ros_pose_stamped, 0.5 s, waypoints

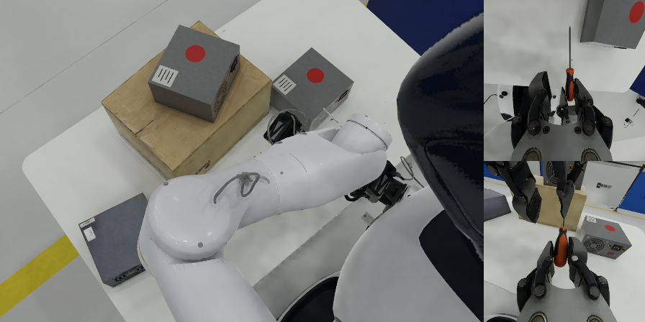R 278 -166 130, 97 24 -6, 24 -96 15, 24. L 316 -129 170, 33 -17 -93, 20 -95 25, 41. Camera 145 224 1082, 27 -23 -93, -66 -76 0
right_pose: {position: {x: 0.2777, y: -0.1655, z: 0.1302}, orientation: {x: -0.713, y: -0.142, z: -0.686, w: 0.029}}
right_gripper: {position: 0.0240}
left_pose: {position: {x: 0.3163, y: -0.1286, z: 0.1704}, orientation: {x: 0.975, y: 0.118, z: 0.155, w: 0.108}}
left_gripper: {position: 0.0413}

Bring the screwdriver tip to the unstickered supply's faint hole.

right_pose: {position: {x: 0.2779, y: -0.1492, z: 0.1372}, orientation: {x: -0.711, y: -0.175, z: -0.681, w: 0.004}}
right_gripper: {position: 0.0000}
left_pose: {position: {x: 0.3170, y: -0.1288, z: 0.1756}, orientation: {x: 0.972, y: 0.130, z: 0.157, w: 0.115}}
left_gripper: {position: 0.0419}
